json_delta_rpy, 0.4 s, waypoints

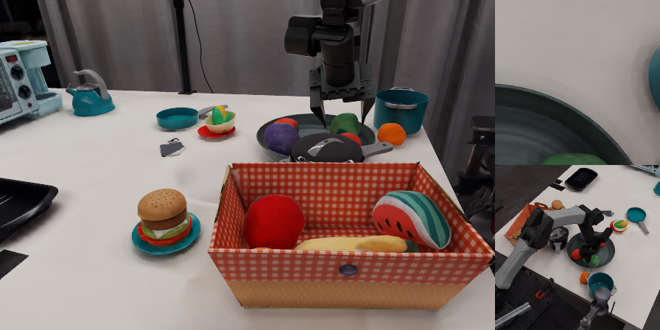R 458 -149 57, -4 -54 -84, -97 -17 16, 74. Camera 379 531 318, 37 -80 -48, -92 -39 -5

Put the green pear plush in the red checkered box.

{"arm": {"position": {"x": -0.6, "y": -3.7, "z": -8.3}, "rotation": {"roll": 0.1, "pitch": 0.6, "yaw": 1.1}}}
